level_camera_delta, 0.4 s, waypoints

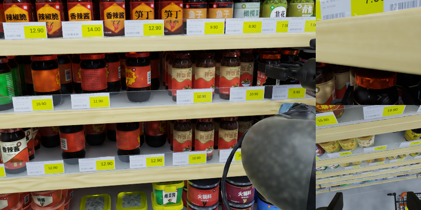R 996 359 733, 0 87 49, 100 2 -2, 88. L 298 152 861, -53 -2 85, 85 0 53, 69. Camera 236, 0 29 96, 100 1 0

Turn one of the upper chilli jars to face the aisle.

L517500440500515500507
